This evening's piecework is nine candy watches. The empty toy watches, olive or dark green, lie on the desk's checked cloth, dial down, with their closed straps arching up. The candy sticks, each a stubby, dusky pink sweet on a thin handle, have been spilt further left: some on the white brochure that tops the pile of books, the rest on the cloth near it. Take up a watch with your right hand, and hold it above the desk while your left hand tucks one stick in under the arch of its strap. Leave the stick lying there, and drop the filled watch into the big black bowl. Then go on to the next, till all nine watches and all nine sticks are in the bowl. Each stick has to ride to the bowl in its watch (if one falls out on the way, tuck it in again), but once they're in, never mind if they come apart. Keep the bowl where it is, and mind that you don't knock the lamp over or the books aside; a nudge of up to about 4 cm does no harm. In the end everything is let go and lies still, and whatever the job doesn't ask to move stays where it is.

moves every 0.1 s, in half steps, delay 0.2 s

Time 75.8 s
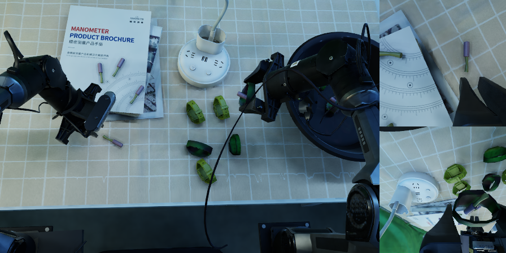C571 R550681325452586514475502403061 L460707311534592482456498410020

R642498546497552504490
R640508546497548504490
R638514544497544504490
R629532542495532503490
R625548541495524503490
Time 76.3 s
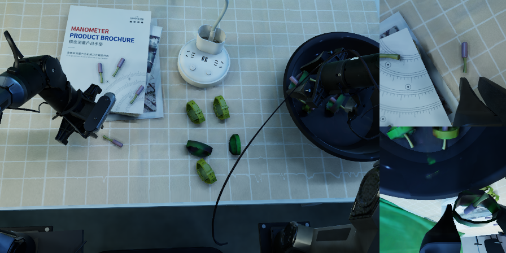C571 R579681335459586530443502418061 L460707311534592481456497410020

R613566539497512504490
R607576536
R594572531502498500490
R584564530
R563546522504496499490
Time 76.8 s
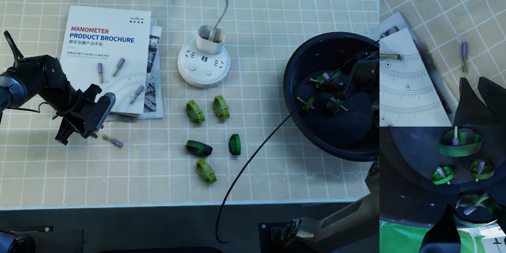C571 R599692341461586532435499424061 L460707311534592481456497410020

R548534517
R527518509
R515510507
R509506504
R509506504
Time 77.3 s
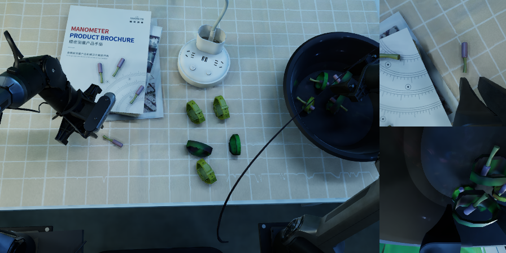C571 R609699344461586533437501422061 L460707311534592481456497410020

R509506504
R509506504
R506504501
hold
hold
hold
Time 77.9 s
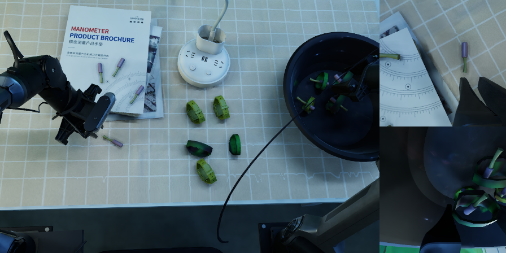C571 R610700345461586533437501423061 L460707311534592481456497410020

hold
R500500500500500500519 L509508496
R500500500500500500519 L518516491
R500500500500500500513 L529530487500502500500
L534544480
R496482499 L526546482
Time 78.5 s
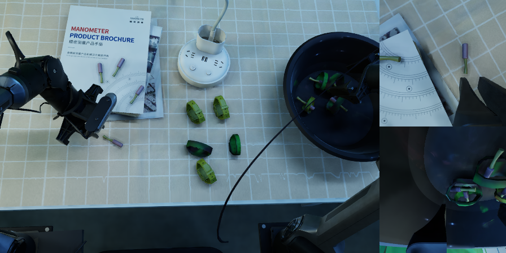C571 R610700345461586533436501423078 L461708311533592481455498411020

R492462499500498498500 L517542487
R445448488503484496500 L507528493
R397440475503470494500 L505518493
R352444465503452492500 L503512492
R333452457503442492500 L503510492
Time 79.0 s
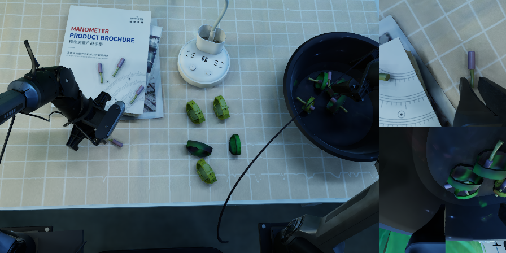C571 R607695345461586534438504421078 L465714309533592481454498411021

R328460452506436491500 L504510491498500500480
R330466450508434491500 L504510491498500500480
R328486450505430493500 L503508492498500500493
R331502449501428494500 L503508494
R335530447494426497500 L501488496
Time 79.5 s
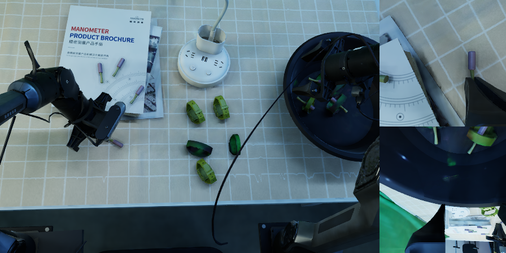C571 R571685339454586522479513403078 L465714309534592481455499411005

R339548448491426496500 L499470496
R345564449489426496500 L494438487500484502496
R349572450487426496500 L491408480499468504496
R369564458491434496500 L485410471499444504496
R386554465494442497500 L481426460499430504496
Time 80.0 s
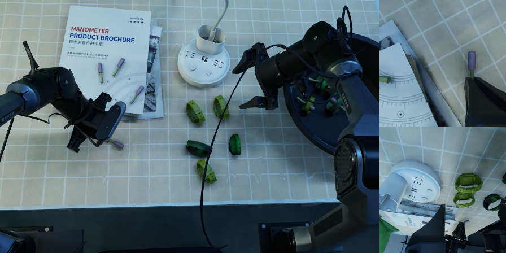C571 R537694330451587493529509405078 L465708307535592484461498408005

R420538471497458495500 L478444455498422500496
R445528478499470496500 L479450460503420496496
R473514483498482498500 L483456472505428493496
R490508488498490498500 L488460479508436491496
R499504492498494498500 L490468488508454491496
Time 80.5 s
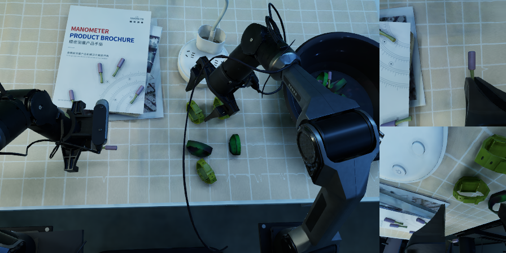C571 R519702325455587478554507416078 L462697296538593500510496401005

R501502492498494498500 L493474493505468493496
R499502492498494498500 L496482501505482495496
R499502492 L497484506505490497496
R501500492 L499486508506496499496
R501500494 L499486508506496499496
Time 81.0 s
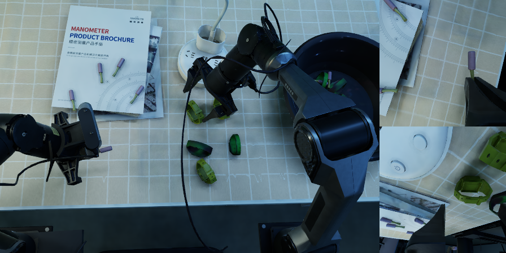C571 R519702325456587478555507417078 L461694292540591509530496405005

R501500496 L499486508506498499496
L499488508506498499496
L499490506
L499492506
L499496504
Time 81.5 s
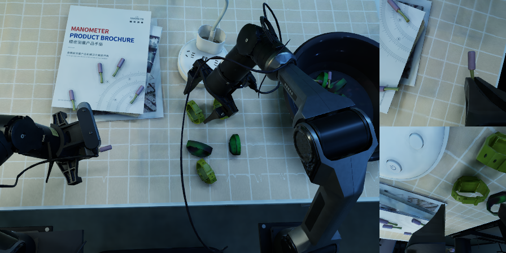C571 R520702324457587476557506418078 L461693293540591511531497405005

L499496504
L502498502
L502498502
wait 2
R496512497498500500500
R495524495494500499500
R495538495492498501500
R494548497492498501500
